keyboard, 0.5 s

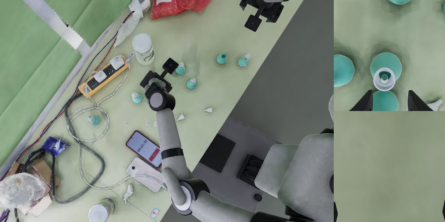R 321 970 470, 0 100 0, -88 0 47, 89. L -22 1069 231, 19 95 25, 78 1 -62, 29. Camera 1157, 0 99 12, 100 0 0

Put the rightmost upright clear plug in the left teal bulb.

L> d29 s91 k9 q6 j6 z2
